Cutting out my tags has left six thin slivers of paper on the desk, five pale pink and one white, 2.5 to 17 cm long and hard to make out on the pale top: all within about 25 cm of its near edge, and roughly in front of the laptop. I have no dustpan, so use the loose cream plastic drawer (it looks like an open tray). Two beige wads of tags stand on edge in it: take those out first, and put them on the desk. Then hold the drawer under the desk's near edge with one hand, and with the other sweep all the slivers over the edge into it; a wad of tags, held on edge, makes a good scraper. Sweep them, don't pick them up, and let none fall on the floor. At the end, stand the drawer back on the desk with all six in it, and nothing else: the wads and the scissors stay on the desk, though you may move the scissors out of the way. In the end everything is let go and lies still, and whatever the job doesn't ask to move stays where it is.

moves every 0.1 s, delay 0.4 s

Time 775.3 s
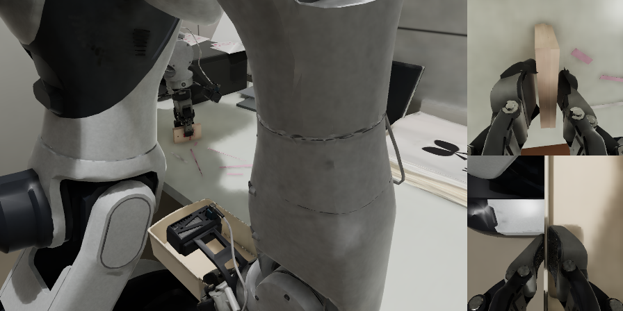C529 R487617347451567557574497567003e509496310 L462620500508600505546501411016e386537523

R499529499 L498502499
R500523498 L498502499
R502525503 L498502499
R501517503 L498502499
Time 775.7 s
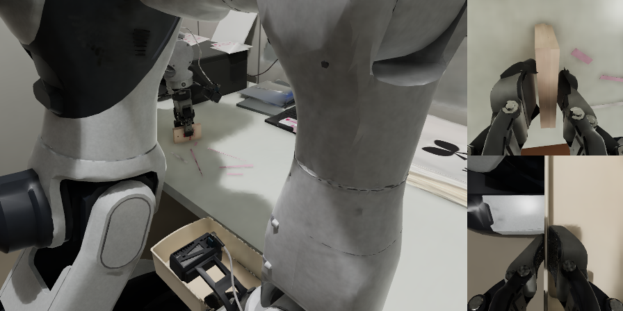C529 R487627346451566556574498568003e518505313 L462620500508600505546501411016e386537523

R505517515 L498502499
R508518524 L498502499
R507514519 L498502499
R505506524 L498502499
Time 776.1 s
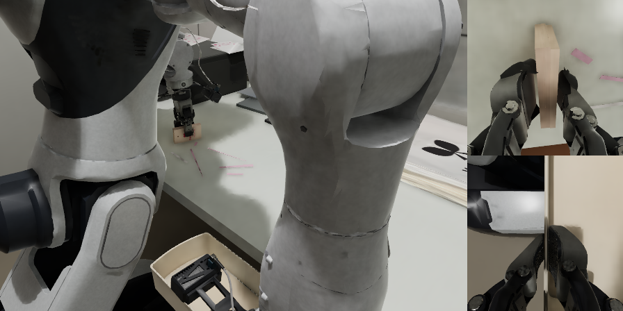C529 R487637346450567555573498569003e516514313 L462620500508600505546501411016e386537523

R501501530 L498502499
R500498530 L498502499
R493498528 L498502499
R484500529 L498502499
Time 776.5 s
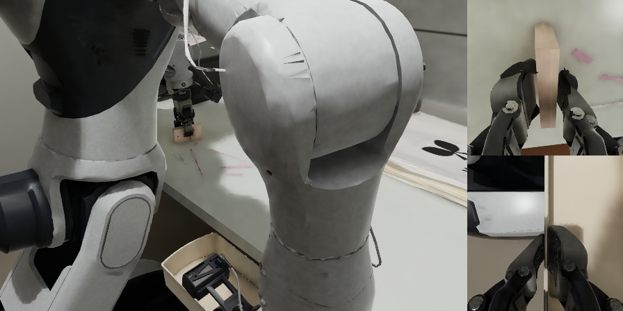C529 R490642353450567555573498568003e512521313 L462620500508600505546501411016e386537523

R481498530 L498502499
R479498527 L498502499
R475499527 L498502499
R476499524 L498502499
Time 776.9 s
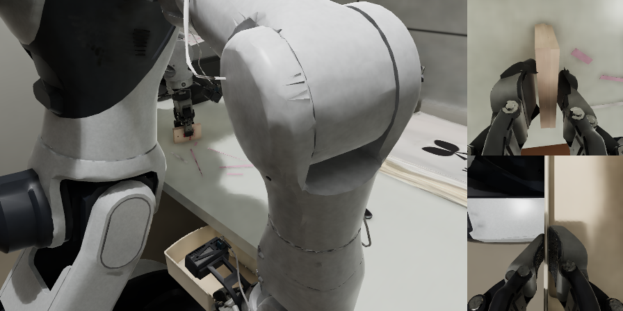C529 R489642364451567555573498568003e511522313 L462620500508600505546501411016e386537523

R477499525 L498502499
R478499525 L498502499
R478498524 L498502499
R487499514 L498502499
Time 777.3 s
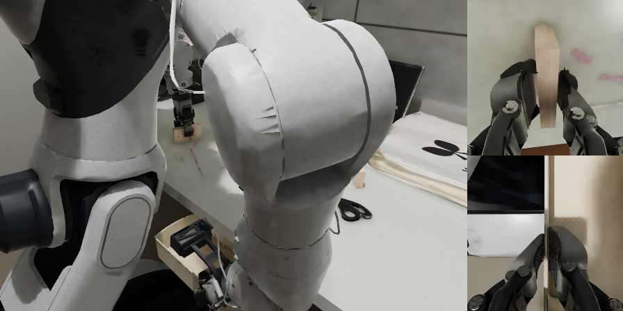C529 R480642376450567555573498568003e507525312 L462620500508600505546501411016e386537523

R489499511 L498502499
R489500511e488506499 L498502499
R487499513e487507499 L498502499
R491499511 L498502499
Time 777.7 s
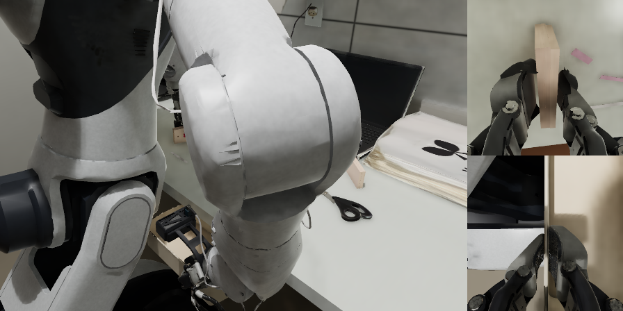C529 R474642383450567555573498568003e503529312 L462620500508600505546501411016e386537523

R493499509 L498502499
R492499507 L498502499
R492499506 L498502499
R493500506 L498502499
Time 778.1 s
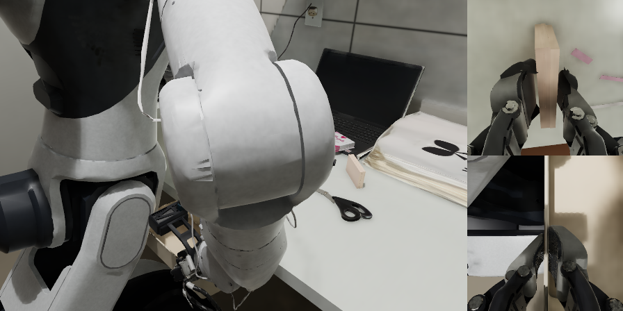C529 R470642388450567555573498568003e499531312 L462620500508600505546501411016e386537523

R493500506 L498502499
R494499505 L498502499
R496499503 L498502499
R497499501 L498502499
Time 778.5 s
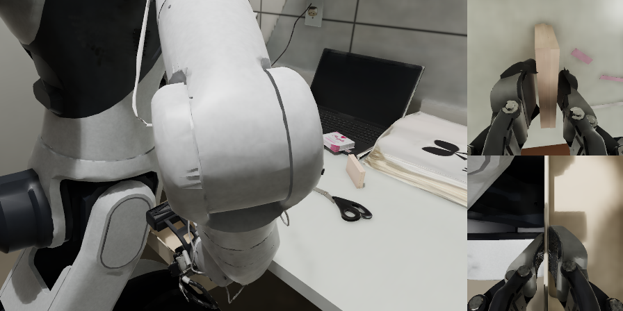C529 R468642390451567555573498568003e498532312 L462620500508600505546501411016e386537523

R498500500 L498502499
R498500500 L498502499
R498500500 L498502499
L498502499
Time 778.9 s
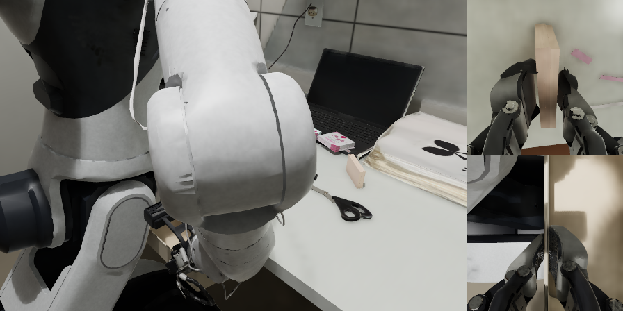C529 R467642392450567555573498568003e497533313 L462620500508600505546501411016e386538523

L498502499
L498502499
L498502499
L498502499
L498502499
L498502499
L498502499
L498502499
L498502499
L498502499
L498502499
L498502499
L498502499
L498502499
L498502499
L498502499
L498502499
L498502499
L498502499
L498502499
L503501493499504500500
L507501487499506500500
L511501483500507500500
L500500500500500500500
L500500500500500500500
L500501501
L499500503
L499500504
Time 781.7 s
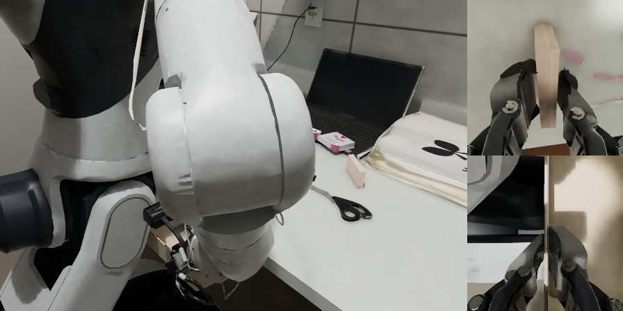C529 R466642392450567555573498568003e497533313 L463620500508600505544501410016e387538523

L504500496500502500500
L508500490500505500500
L512500484500507500500
L513500483500506500500
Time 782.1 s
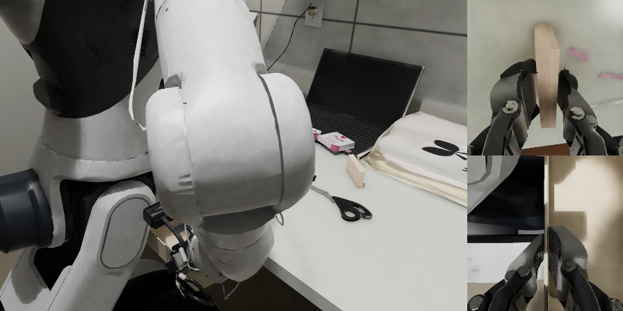C529 R466642392450567555573498568003e497533313 L463620499508600505543501410016e387537523

L515500480499505500500
L516500478500505501500
L516500476500504500500
L516500475
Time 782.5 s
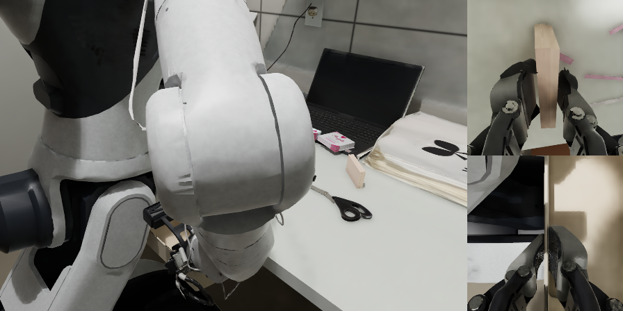C529 R466642392450567555573498568003e497533313 L466620495508600504537501407016e391539523

L514500475500502500500
L513500473
L511500473500503501500
L510500473500504500500
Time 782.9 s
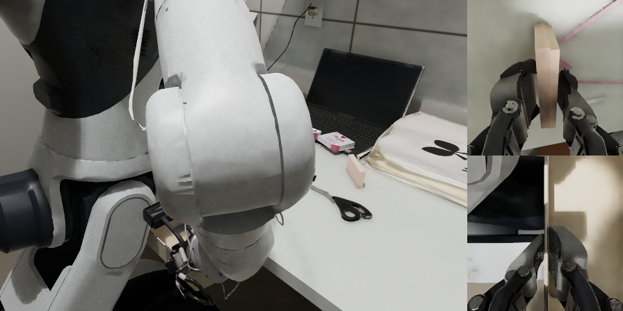C529 R466642392450567555573498568003e497533313 L473620485508600503532501405016e400543521

L509500473500505500500
L507500472500507500500
L500500500500500500500
L500500500500500500500
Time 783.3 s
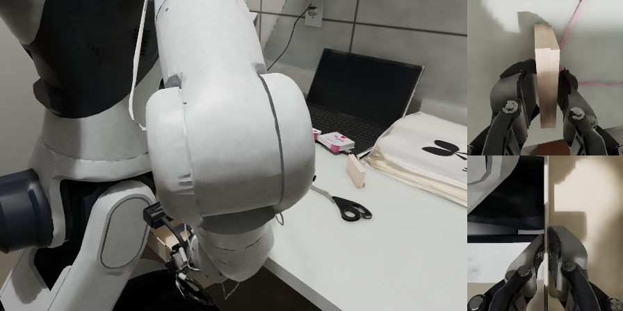C529 R466642392450567555573498568003e497533313 L477620475508600503528501404016e408546518

L499501508
L501500498
hold
L502500494500501500500
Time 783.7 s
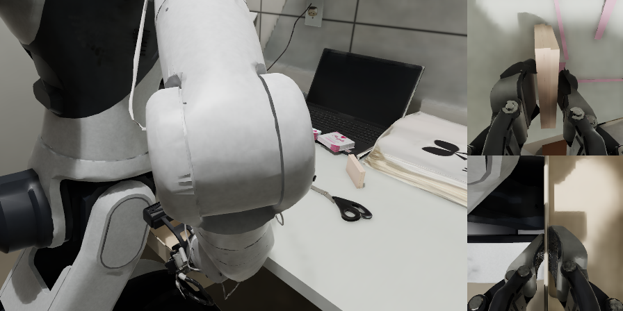C529 R466642392450567555573498568003e497533313 L478620470509600503525500403016e412547517

L504500487500502500500
L505500481499505500500
L505500480499507501500
L504500477500510501500
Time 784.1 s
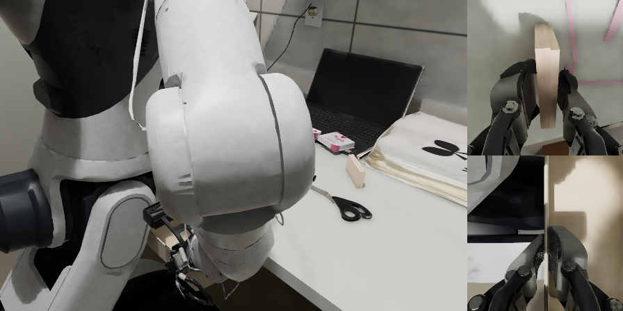C529 R466642392450567555573498568003e497533313 L478620470509600504524501403016e412547517

L503500474500513500500
L502500473500516500500
L501500474500517500500e522495496
L500500475500517500500e523493497
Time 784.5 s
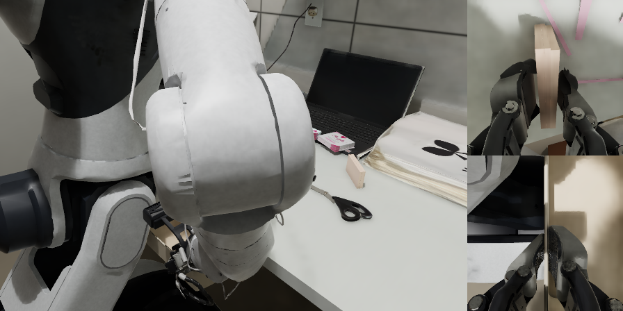C529 R466642392450567555573498568003e497533313 L480620463508600502517501401016e417548515

L501500478501517500500
L501500477500517500500
L500500476500517500500
L499500476500517501500e523493493
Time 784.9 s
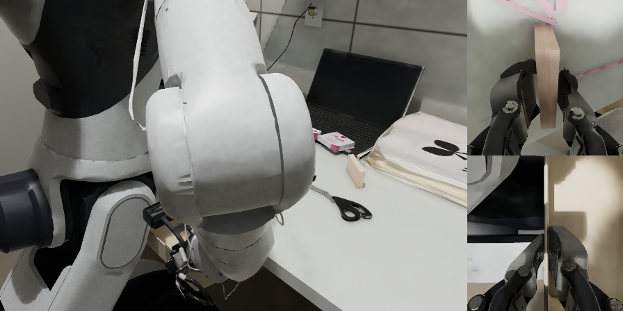C529 R466642392450567555573498568003e497533313 L480620451509600500491500400016e425547512

L499500475499517501500e525490493
L501500477499516500500
L500500477498514501500
L499500477497512501500
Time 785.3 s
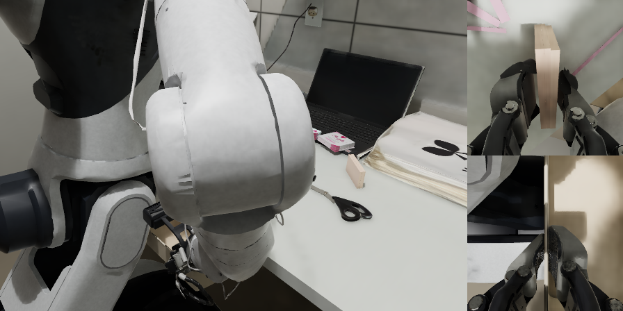C529 R466642392450567555573498568003e497533313 L480620442508600497471500404016e432546509

L499500478497511501500e518492491
L498500478497510502500e520490491
L500500481498509502500
L500500481497507502500
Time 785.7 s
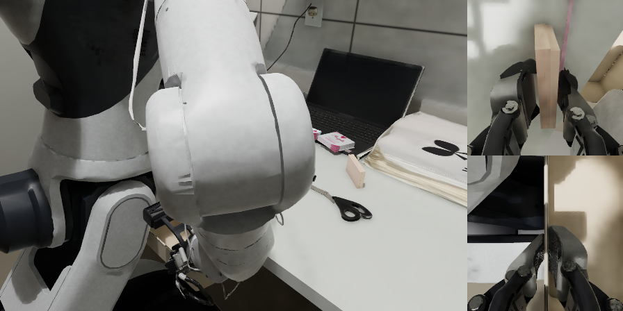C529 R466642392450567555573498568003e497533313 L480620433506600493451497413016e440543506

L498500479496506503500
L496500478496506503500e512497488
L500500500500500500500
L500500500500500500500
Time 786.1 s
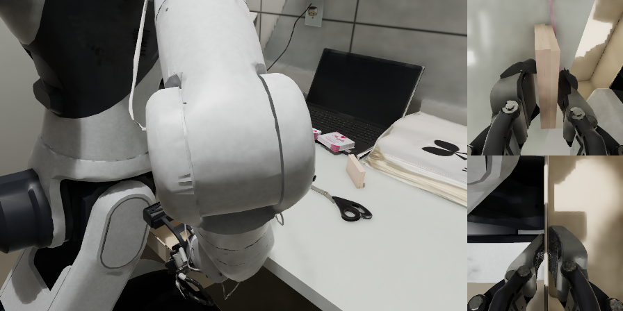C529 R466642392450567555573498568003e497533313 L479620424501599488439491421016e446541502

L500501502
L499500495
L501499500500500499500
L502499502501500498500
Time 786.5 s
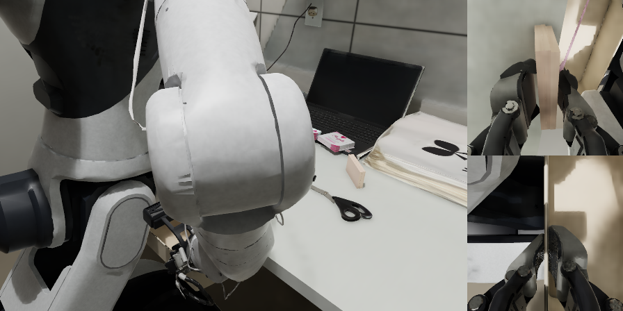C529 R466642392450567555573498568003e497533313 L478620421500599486437489423016e448540500

L500499495500501500500
L499499488499503501500e508496493
L498499483497504502500e510496491
L498499484497505502500
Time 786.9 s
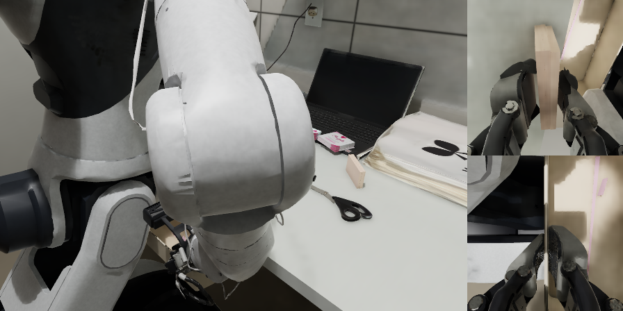C529 R466642392450567555573498568003e497533313 L478620421499599486437489423016e448539501

L501492492498502501500
L503485498498500501500
L512487514503498497500
L519493528507496493500
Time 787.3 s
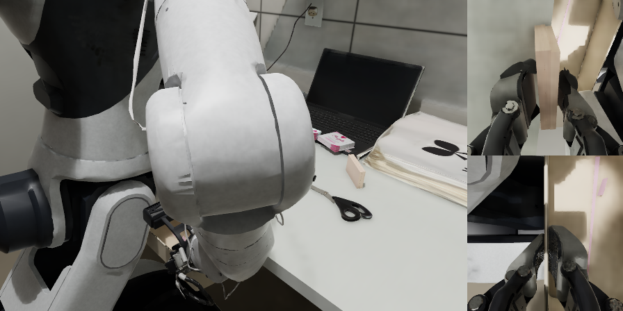C529 R466642392450567555573498568003e497533313 L477620417497599484435485426016e450538499

L518496527508496493500
L514495528506494496500e503484512
L514494530504492497500e499484516
L515495532503492497500
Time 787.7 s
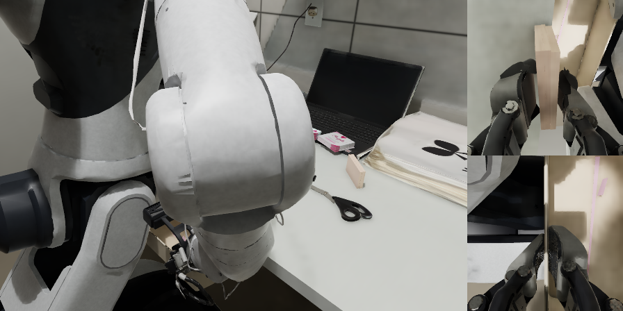C529 R466642392450567555573498568003e497533313 L480616421500599486436490424016e452535501

L513494531502491498500
L513493533501489499500
L512493532500488500500
L512493532500488499500
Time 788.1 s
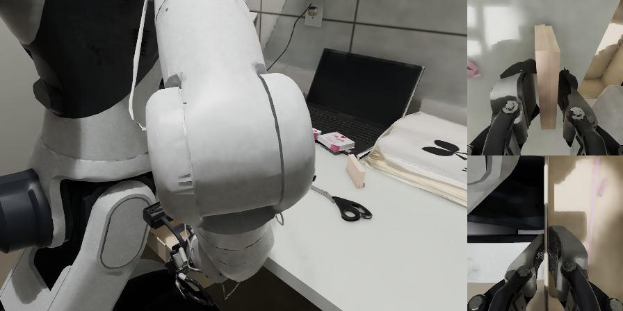C529 R466642392450567555573498568003e497533313 L485615431505600493442497418016e451531505

L512493533500488499500
L511494530500489499500
L512494531501488499500e490491513
L511493531501488500500e491491512
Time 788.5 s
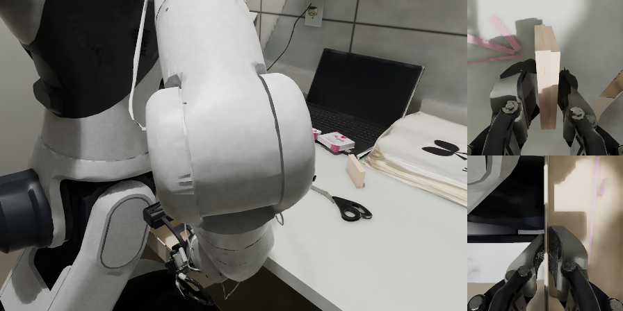C529 R466642392450567555573498568003e497533313 L489614444506600495456499410016e447528512

L511493530501490499500
L507496518500494499500
L506497514500495500500
L506496514500494500500
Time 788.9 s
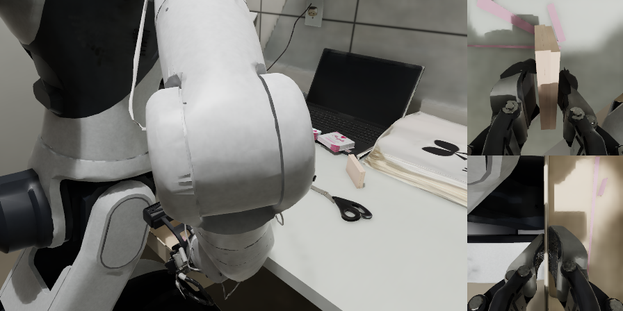C529 R466642392450567555573498568003e497533313 L493612457507600497471499404016e442526518

L507496516500494499500
L505497513500496499500
L504497510500497500500
L504497507500497500500
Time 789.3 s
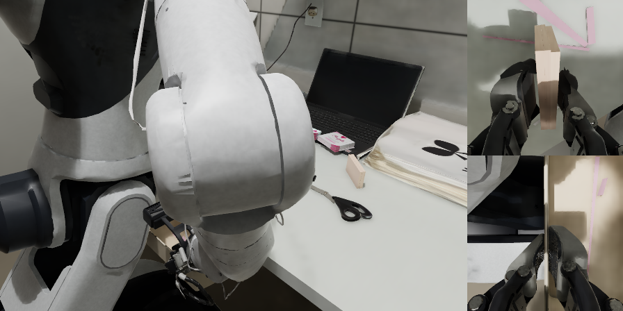C529 R466642392450567555573498568003e497533313 L496610465508600498482500402016e439524521

L504497507
L503498506500498500500
L504498506500497500500e501495502
L504498506e501495502
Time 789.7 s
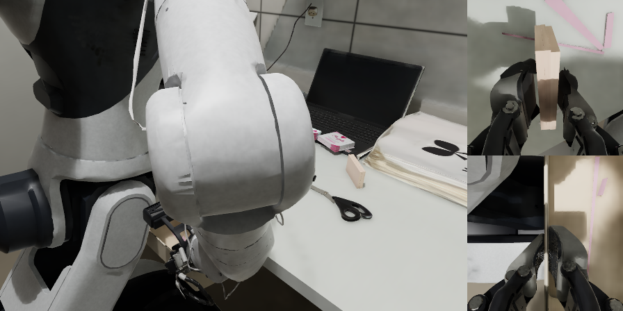C529 R466642392450567555573498568003e497533313 L497610470508600499487500401016e437523522

L503498506
L501499502
hold
hold
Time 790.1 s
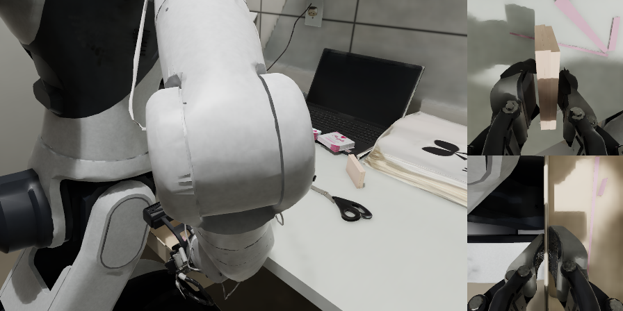C529 R466642392450567555573498568003e497533313 L498609471508600498490499401016e437523523

hold
L502506513501496499500
L502514526501492499500
L500515527500492500500
L500515526500492500500
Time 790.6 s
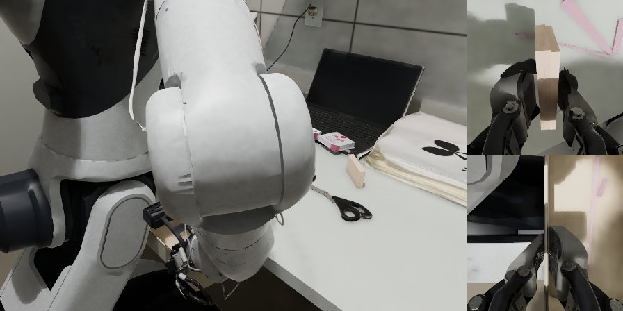C529 R466642392450567555573498568003e497533313 L498609473508600499490500400016e436522523

L501517528500491500500
L500513520500494501500
L499510508
L500511500
